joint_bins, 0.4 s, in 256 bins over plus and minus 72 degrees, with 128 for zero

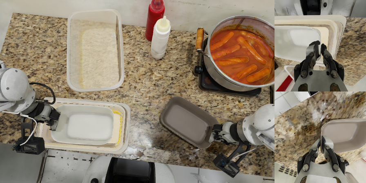R joints 65 -37 -82 -117 -107 -32 -39, 291 -269 43, -14 31 -94, 41 88 23, 2. L joints 111 47 -98 -120 116 -17 52, 265 271 99, -25 -18 -95, -7 98 -17, 3. Camera 239 -9 771, 24 3 -97, 13 -99 0

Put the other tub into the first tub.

128 128 128 128 128 128 128 0 130 128 127 128 128 128 127 32
